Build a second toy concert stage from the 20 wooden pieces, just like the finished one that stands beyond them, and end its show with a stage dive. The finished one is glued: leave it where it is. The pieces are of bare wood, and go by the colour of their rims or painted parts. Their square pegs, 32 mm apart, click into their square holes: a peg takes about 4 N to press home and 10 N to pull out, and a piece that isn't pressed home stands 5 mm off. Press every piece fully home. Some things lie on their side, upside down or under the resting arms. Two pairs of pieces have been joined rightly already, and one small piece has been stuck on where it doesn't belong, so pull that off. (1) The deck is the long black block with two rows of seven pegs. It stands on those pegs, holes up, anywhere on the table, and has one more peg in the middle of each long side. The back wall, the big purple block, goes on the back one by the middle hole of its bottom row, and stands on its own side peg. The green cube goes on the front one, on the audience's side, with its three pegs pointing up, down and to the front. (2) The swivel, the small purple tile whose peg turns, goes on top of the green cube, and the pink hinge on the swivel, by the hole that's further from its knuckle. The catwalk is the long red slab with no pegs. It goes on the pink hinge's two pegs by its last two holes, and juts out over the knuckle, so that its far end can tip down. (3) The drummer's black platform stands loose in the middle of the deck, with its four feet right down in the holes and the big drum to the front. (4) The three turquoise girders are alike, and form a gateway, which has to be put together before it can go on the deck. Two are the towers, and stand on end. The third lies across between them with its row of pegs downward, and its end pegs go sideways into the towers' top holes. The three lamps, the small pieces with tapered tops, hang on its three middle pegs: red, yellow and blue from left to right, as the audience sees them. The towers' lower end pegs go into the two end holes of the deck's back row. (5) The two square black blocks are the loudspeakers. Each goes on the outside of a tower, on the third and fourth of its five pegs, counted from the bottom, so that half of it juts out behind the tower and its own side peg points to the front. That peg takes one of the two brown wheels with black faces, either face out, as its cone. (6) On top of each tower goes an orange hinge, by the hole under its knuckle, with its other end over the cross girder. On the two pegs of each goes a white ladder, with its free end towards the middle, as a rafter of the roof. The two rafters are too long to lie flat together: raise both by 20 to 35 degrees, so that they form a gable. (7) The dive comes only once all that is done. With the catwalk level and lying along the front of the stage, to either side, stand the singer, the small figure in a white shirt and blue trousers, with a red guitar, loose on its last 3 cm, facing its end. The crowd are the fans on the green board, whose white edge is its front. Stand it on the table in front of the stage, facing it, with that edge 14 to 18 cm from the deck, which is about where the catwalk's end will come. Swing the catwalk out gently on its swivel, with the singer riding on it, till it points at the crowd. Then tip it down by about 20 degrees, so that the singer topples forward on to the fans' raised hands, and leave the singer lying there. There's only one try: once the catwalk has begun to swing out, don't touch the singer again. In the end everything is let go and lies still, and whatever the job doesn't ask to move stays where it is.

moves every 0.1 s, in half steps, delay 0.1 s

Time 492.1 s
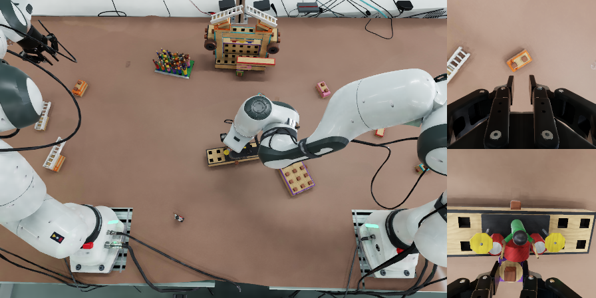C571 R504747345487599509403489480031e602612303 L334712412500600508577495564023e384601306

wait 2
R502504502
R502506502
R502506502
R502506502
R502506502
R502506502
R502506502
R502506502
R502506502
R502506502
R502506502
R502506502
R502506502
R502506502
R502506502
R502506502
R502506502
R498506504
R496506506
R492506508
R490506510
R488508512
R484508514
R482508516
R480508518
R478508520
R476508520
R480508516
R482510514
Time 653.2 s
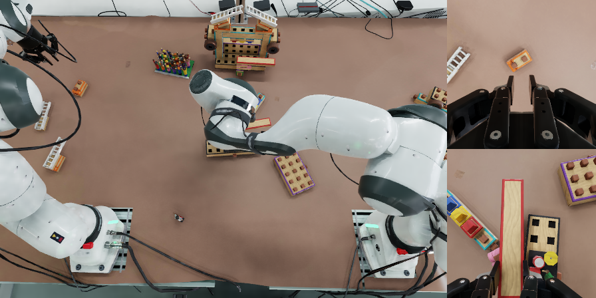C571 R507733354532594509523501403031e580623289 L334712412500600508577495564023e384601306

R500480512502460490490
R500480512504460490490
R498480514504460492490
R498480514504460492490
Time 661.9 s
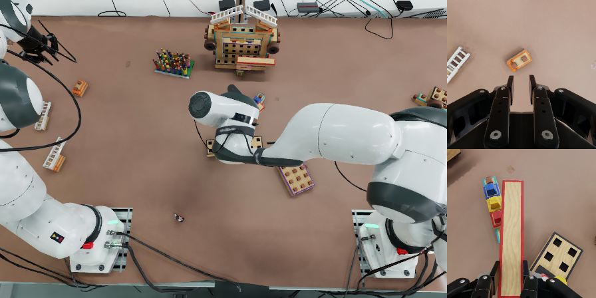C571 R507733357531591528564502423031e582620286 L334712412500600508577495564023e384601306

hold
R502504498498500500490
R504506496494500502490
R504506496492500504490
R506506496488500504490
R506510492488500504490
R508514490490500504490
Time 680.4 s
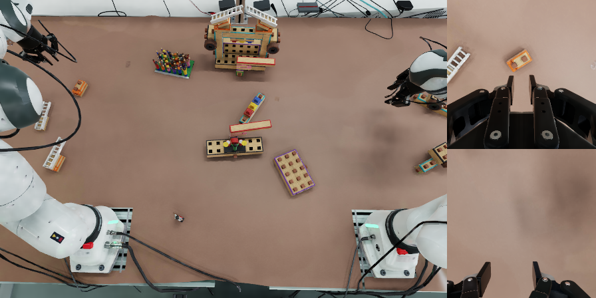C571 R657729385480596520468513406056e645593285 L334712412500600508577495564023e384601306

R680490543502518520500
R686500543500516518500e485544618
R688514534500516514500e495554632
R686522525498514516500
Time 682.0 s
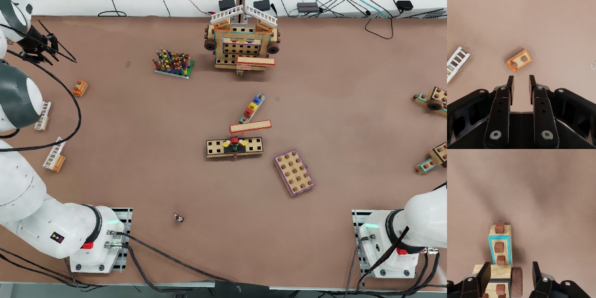C571 R729744378458588523450499414056e667620321 L334712412500600508577495564023e384601306

R516492534506502500500
R516494524
R514502514
R510506504
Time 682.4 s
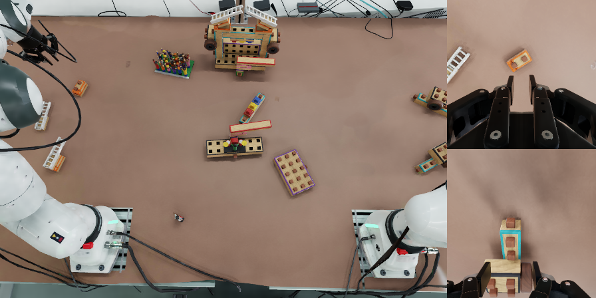C571 R730742382458587526449501414056e667621322 L334712412500600508577495564023e384601306

R504506500
R500504498
hold
R496496500
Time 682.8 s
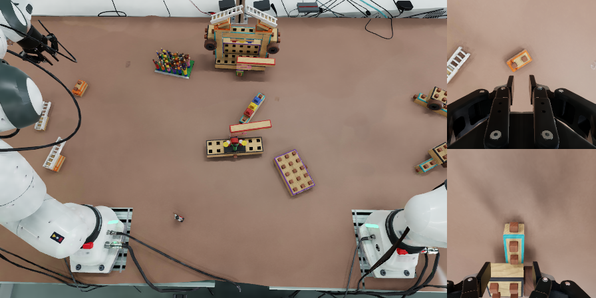C571 R732744382458587525449500414056e668623323 L334712412500600508577495564023e384601306

R496494500
R496496500
R496496500
R496496500
R496496500
R496496500
R496496498
R496498498
R498498498
R490514502
R482528506
R472550512
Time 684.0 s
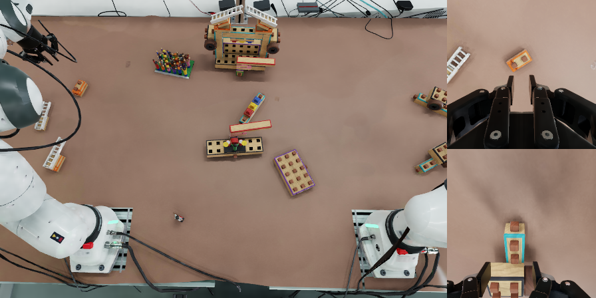C571 R731744383458587526449501414056e667623324 L334712412500600508577495564023e384601306

R468568516
R472576516
R478576514
R488566510498500498500
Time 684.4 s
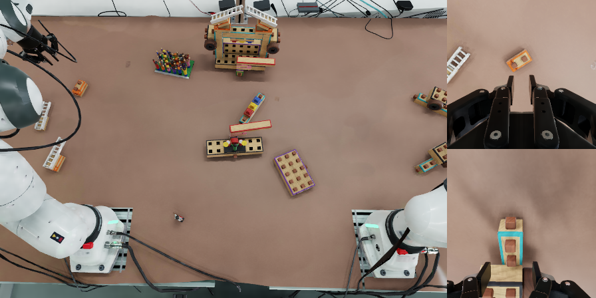C571 R726750385457586526449501414056e666624325 L334712412500600508577495564023e384601306

R494554508
R500538506
R506526504
R508518504
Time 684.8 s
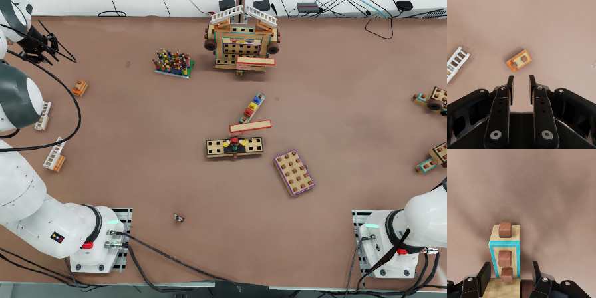C571 R723755386456586526449500414056e666627327 L334712412500600508577495564023e384601306

R508516506
R506516504
R504514504
R504510502
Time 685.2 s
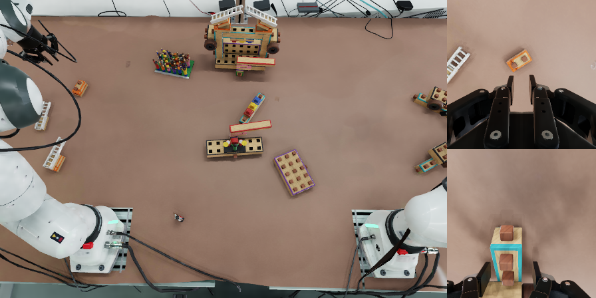C571 R724757386457587526449501414056e666627327 L334712412500600508577495564023e384601306

R506504502
R506498502
R506496504
R502496502
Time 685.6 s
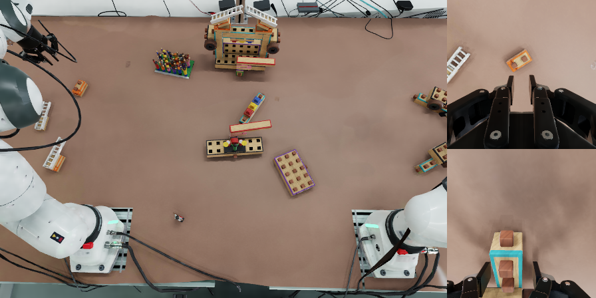C571 R724758386458587526449501414056e666628328 L334712412500600508577495564023e384601306

hold
R496500500
R496500500
R496500498
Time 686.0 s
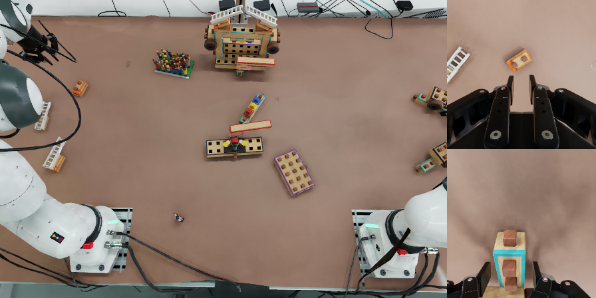C571 R725758386458587526449501414056e667628328 L334712412500600508577495564023e384601306

hold
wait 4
R500500498500500500460
R500500498500500500460
R500500498500500500460
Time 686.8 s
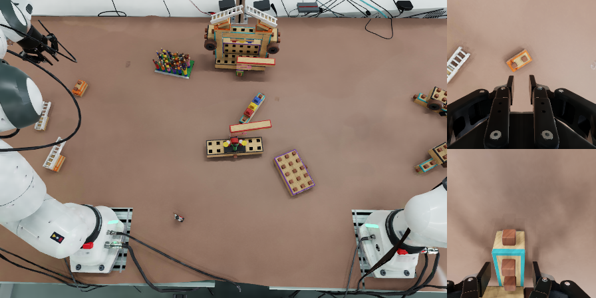C571 R724758386457587526449501414039e667628328 L334712412500600508577495564023e384601306

R500498498500500500462
R500498498500500500468
R500498498500500500468
R500498498500500500468
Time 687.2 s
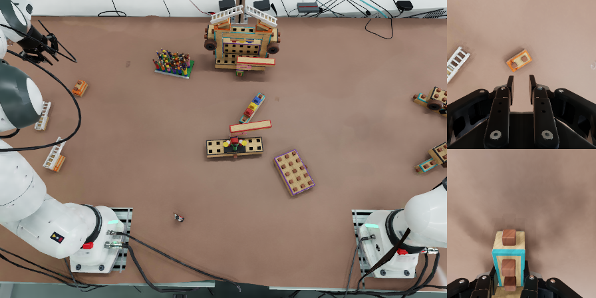C571 R724758386457587526449501414032e667628328 L334712412500600508577495564023e384601306

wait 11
R496468500 L528496488498496496533
R492436498 L556492476498494494533
R478386498 L602486459498488488531
R462344496 L636482441498484484519
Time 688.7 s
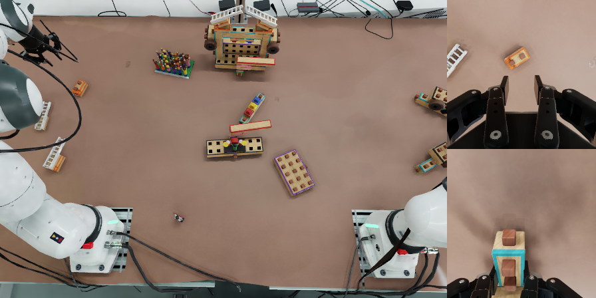C571 R725755386457587526449501414032e666627327 L337712411501600507576495565042e384601305

R440314492500498500490 L659478423496480480507
R424302487 L665476415496478476500
R394316479500496502490 L667474411496476474500
R372338471500494502490 L665476409496474472500
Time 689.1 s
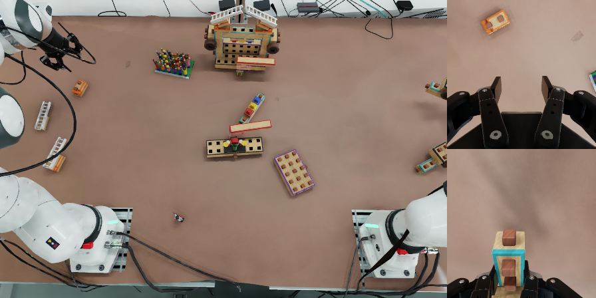C571 R720728386458587524452502412032e658612316 L363709403511599505567489573055e381595292

R340386465500492502490 L665476411494472470500
R320424461500492502490 L665476415494472470500
R308456460502492500490 L663476419492470472500
R302470458502492500490 L663478421492470472500
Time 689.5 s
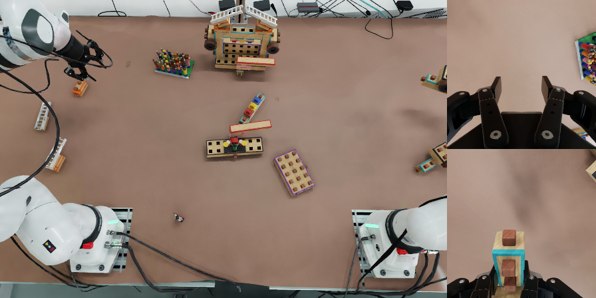C571 R701715383456588521457500410032e652600300 L385706393524597503556484581055e374592281

R302472460504490500490 L665478425490468470500
R306466462506490500490 L669478427488468468500
R308460468510490500490 L669478427486466466500
R314456471510490500490 L667480429486466468500
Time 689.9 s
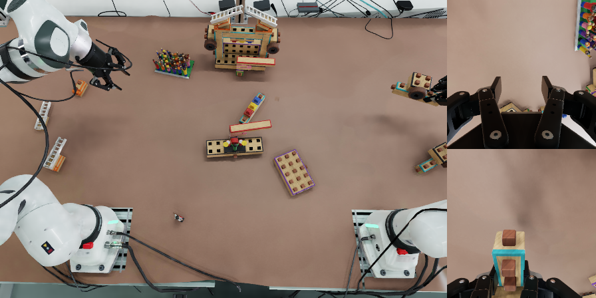C571 R673716377455588515463497407032e652592280 L410702382536593501542483589055e368591273

R316456473510490500490e519494370 L667480429484468468500
R320458473510490498490e511498388 L665478427484468470500
R326462473510490496490 L663478429482470470500
R334464473510490494490 L663478429482470472500
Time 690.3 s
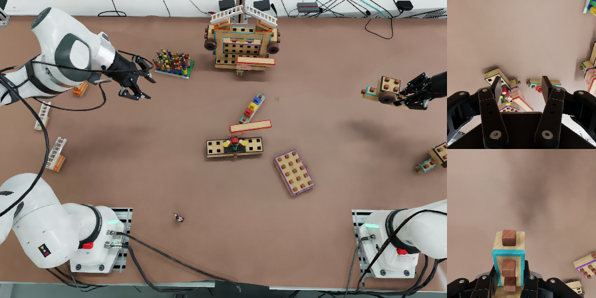C571 R643714372452587512470497405032e654591266 L436699372550586500527485595055e367591270

R336464473510490494490 L661478429482472474500
R332462475510492496490 L659480429480472474500
R328460477510492498490 L655480431482474476500
R324460479510492500490 L649482435482476480500
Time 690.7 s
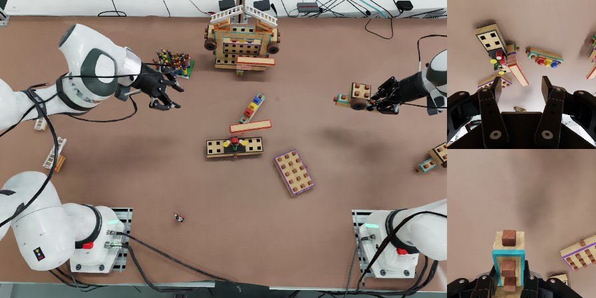C571 R618713366453588508479497402032e653591260 L462696362562578499513491599055e368591270

R322460481510492502490 L632488445484480484500
R322462481510494502490 L618494455486482488500
R322464483508494502490 L592514477490486494500
R322466483508494502490 L576526495492488498500
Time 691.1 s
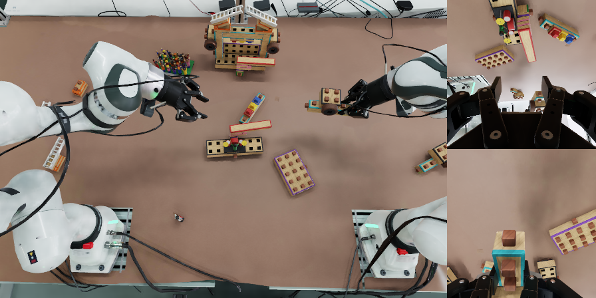C571 R591710361453588505486498401032e651590260 L482692351570571498506497600055e371591272

R322470487506494502490 L550526508496490502500
R318474493506494502490 L530522518498494504500
R314478499506496502490 L518514520
R310482502506496502490 L512508518
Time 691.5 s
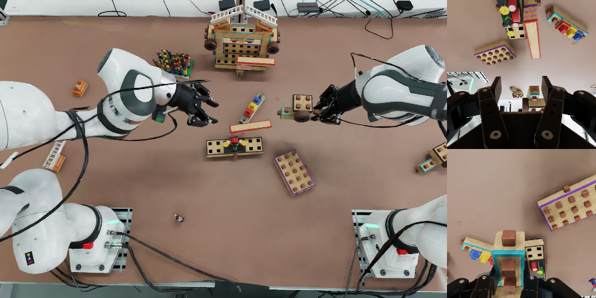C571 R563707353452587502493499400032e646590263 L489695349570571497504500600055e376591274

R308484502504496502490 L510506514
R308484502504496502490 L508506512
R320482505 L508506510
R334482507504500504490 L506506508
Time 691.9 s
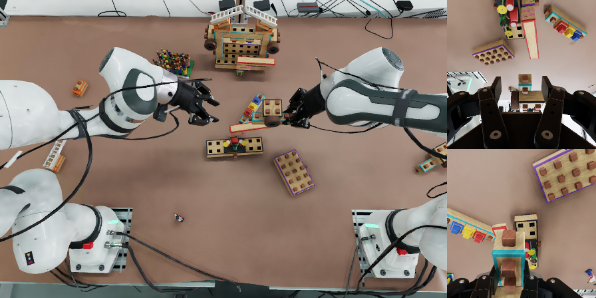C571 R538706349452588500498499400032e637590270 L490695350570571498503500600055e377591274

R360482509504500504490 L504504506
R380482509 L502502502
R416482515
R444480516504504504490
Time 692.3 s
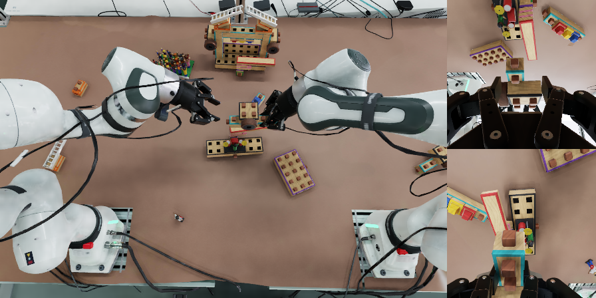C571 R524706348452588499500499400032e629591275 L490696351570571498502500600055e379591275

R462480518504504502490
R472478516506504502490
R474478514506504502490
R474480514506504502490
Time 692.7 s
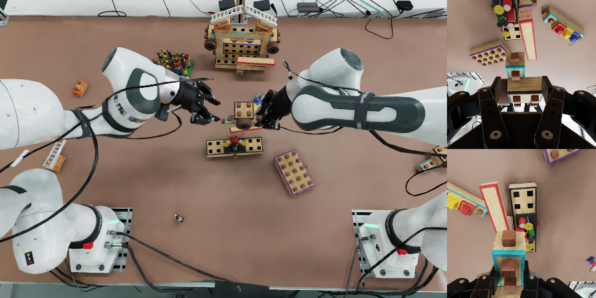C571 R521706348452587499500499400032e627592276 L490696351570571498502500600055e379591275

R478482510
R484490506
R492498504
R498504504
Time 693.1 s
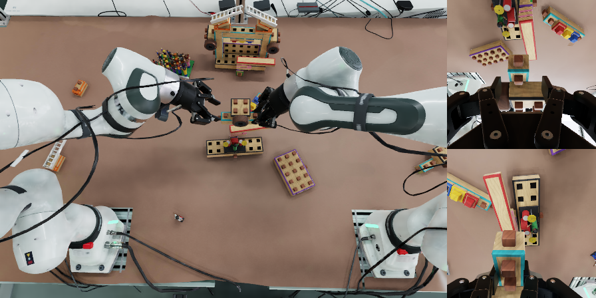C571 R518703349451587501499501400032e626592276 L490696351570571498502500600055e379591275

R502504504
R502504504
R502500502
hold
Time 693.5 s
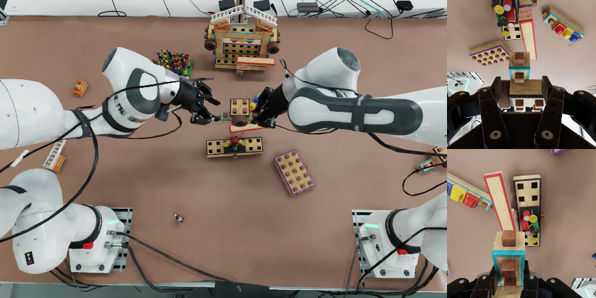C571 R518704350451587502499501400032e626592276 L490696351570571498502500600055e379591275

R502498502
R504498500
hold
hold
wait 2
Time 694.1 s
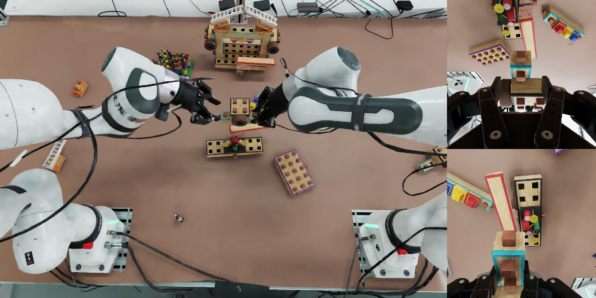C571 R518704350451587502498501400032e626592276 L490695351570571499502500600055e379591275

L498504498
L508514498500500498500
L518524498
L530538500502500496500
L536554504504502496500
L536560510506504498500
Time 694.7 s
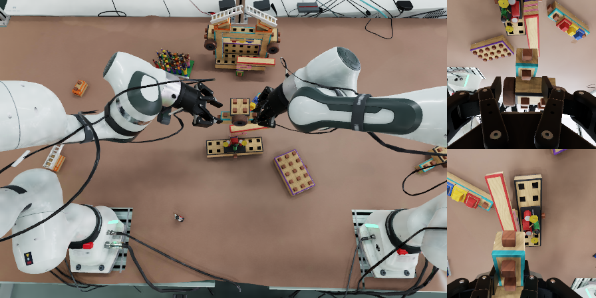C571 R518704350451587502498501400032e626592277 L493697348573568498500503600055e381591275

L536560518506504500500
L534546524508504502500
L532536526508504502500
L526526526506504500500
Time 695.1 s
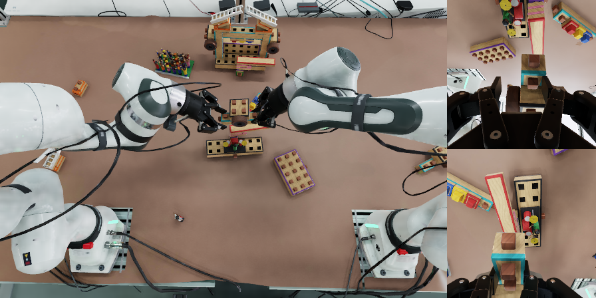C571 R518704350451587502498501400032e626592277 L496703347573568498500502600055e386591277

L522520524506504500500
L518516524506504500500
L516512522506504500500
L516510522506504500500
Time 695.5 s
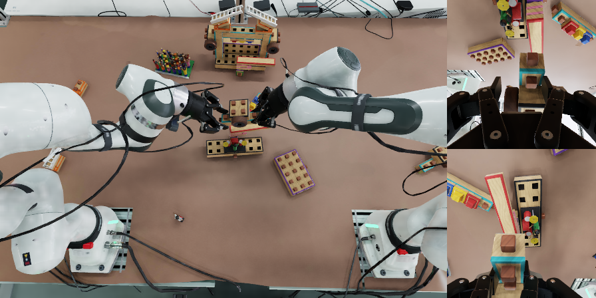C571 R518704350451587502498501400032e626592277 L497704348573568499500502600055e389592277

L514510520504504500500
L514510518
L510510512
L506506508
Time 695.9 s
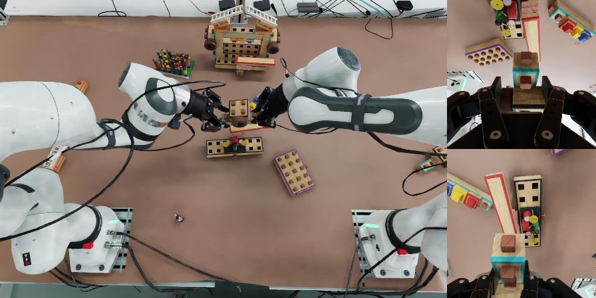C571 R518704350451587502499501400032e626592276 L498705350573568499501500600055e391592278

hold
L502496498
L500492496
L500492496
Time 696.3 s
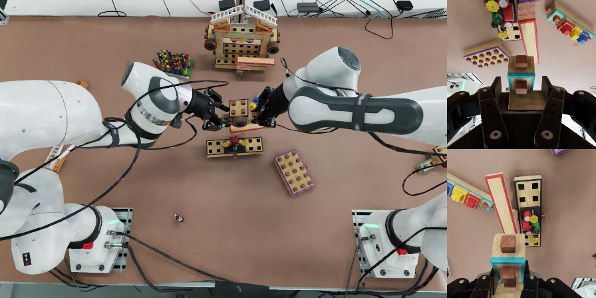C571 R518703350451587502498501400032e626592276 L499707351573568499502500600055e393592279

L500492496
L498494496
L498494496
L498494496
L498494496
L498494496
L498494496500500500460
L498494496500500500460
L498496496500500500460
R496502504 L500496496500500500462
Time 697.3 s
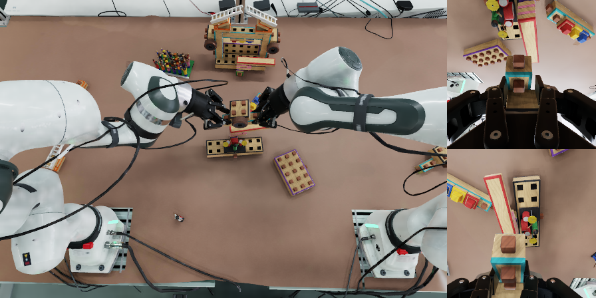C571 R519703350451587502499501400032e626592276 L499706351573568498502500600032e393592279

R494502500 L500498498502500500468
R494502500 L500498498502500500468
R494502500 L500498498502500500468
R494502500
R496502500
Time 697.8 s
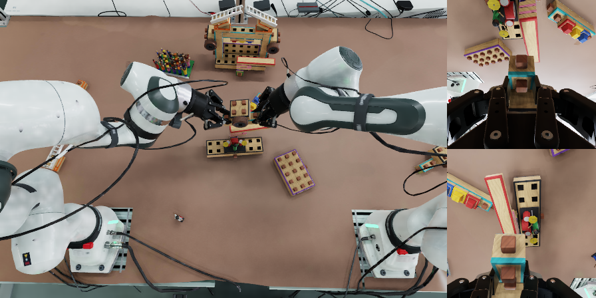C571 R519703350451587502499501400032e627592276 L499706350573568498502500600032e392592278

R496502502
R496502502
R498502502
R498504502
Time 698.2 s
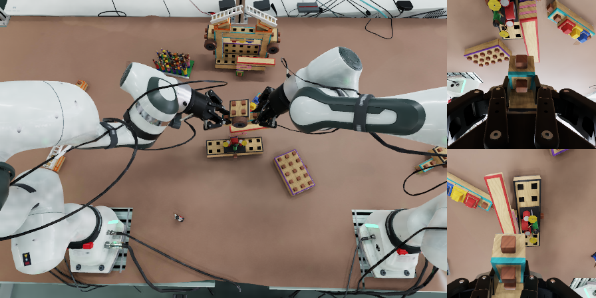C571 R519703349451587502499502400032e626592276 L499706350573568499502500600032e392592278

R498504502
R498504502
R498504502
R498504502
R498504502
R498504502
R498504502
R498504502
R498504502
R498504502
R498504502
R500500500498500500519
R500496496498500500519
R500496496498500500519
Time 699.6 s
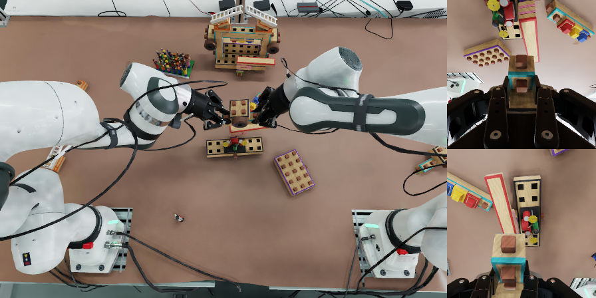C571 R518703349451587502499502400035e626592276 L499706350573568499502499600032e392592278

R502496498498500500513
R504494504 L492506506
R506494506 L488508508
R506492506 L488508508
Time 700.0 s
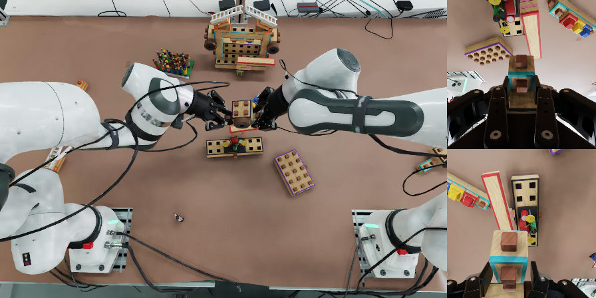C571 R518704348451587501500501400051e626592276 L500705349574568499503498600032e392592278

R508494506 L488508508
R508494506 L490508504
R508494506 L492508500
R508496506 L496508498
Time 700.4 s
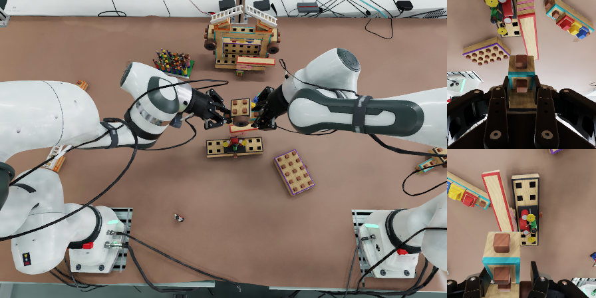C571 R518703349451587501499501400051e626592276 L499705351574568500502498600032e392592278

R508496504 L496508496
R506498500 L498506496
R504498498 L500504498
R502498496
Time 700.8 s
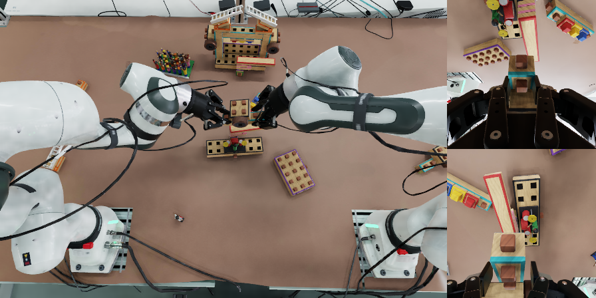C571 R518703349451587501499501400051e626592276 L499706350573568499502499600032e392592278

R502496498
R502496498
R502496498
R502496498
R502496498
R502496498
R502498498
R502498498
R518472496 L472502504
R532448496 L444506506
R578442507502500496500 L400510519
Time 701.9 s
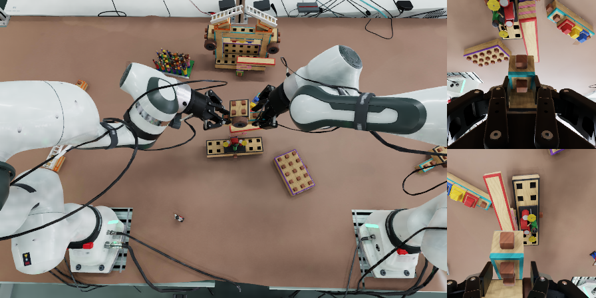C571 R519702349451587501499500400051e628592275 L498706351573568499501500600031e392592278

R620446513502502494500 L364510527
R660480521500502488500 L338502535502506500490
R682512521500502482500 L328496535502506498490
R686536523500502478500 L330492533504506496490
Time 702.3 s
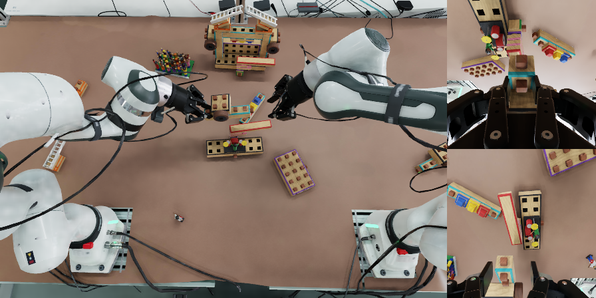C571 R534694353454589501499500400051e636590270 L479711359571570500499501600031e387592279

R682546523502500478500 L336492531504506496490
R676548525502498478500 L340494531504506496490
R674546527502496476500 L344496533504508496490
R672542527502496476500 L346500537506508498490
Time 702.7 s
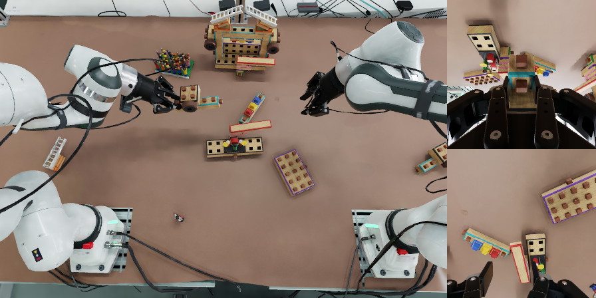C571 R566701359467594501497500400051e644590265 L450711369571570499499502600031e377591279

R670540529502496478500 L348502541506508498490
R666538527502496480500 L350500549506506500490
R662538527502496480500 L350504557506506502490
R644534523502496484500 L350526561504506504490
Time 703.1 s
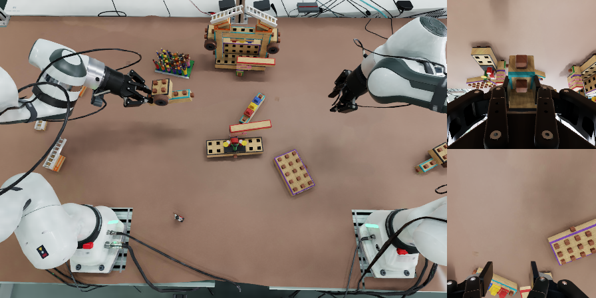C571 R589706364477597500497500400051e646590264 L428711374572569500498502600031e374592281

R624530521502494486500 L351548563504508506490
R596526515502494490500 L372594555502510510490
R574522513502494492500 L394630551502508510490
R542518508502494496500 L426660545502508510490
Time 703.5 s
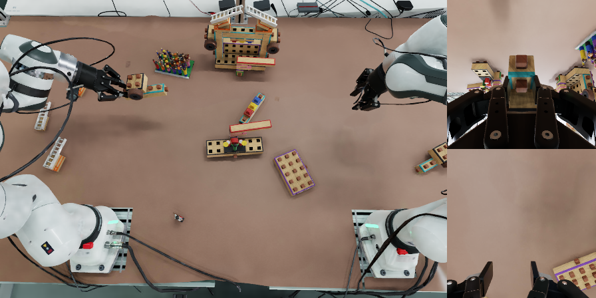C571 R608710368483599500497500400051e647590264 L406716381573569501498501600031e381595291

R522514504502494496500 L446676540502508508490
R508512502502494498500 L464666532502508506490
R504512502502494498500 L472646528502506502490
R504510502 L482610522504506500490
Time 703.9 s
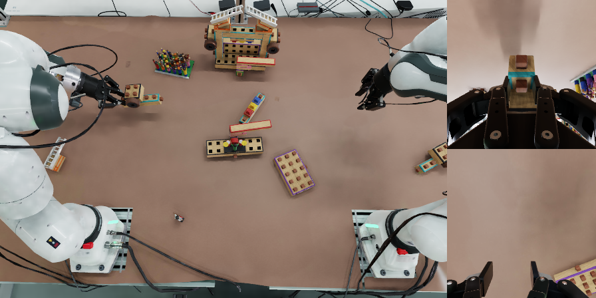C571 R612710368484599500497500400051e647590264 L396740385570571499500502600031e394607312

R504510502 L490580520506504498490
R502510504 L498548518508504498490
R502508506 L502528516508502496490
R502506506 L504514512508502496490
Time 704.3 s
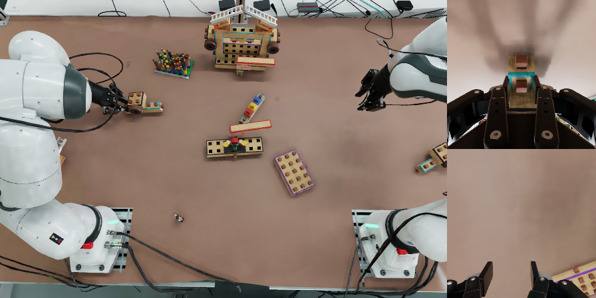C571 R612711368484599500499500400051e647590264 L395754386570572497501504600031e397617323

R500506506 L500518512508500498490
R500504506 L500520512508500500490
R500504504 L500524512508502500490
R500502504 L498526512508502500490
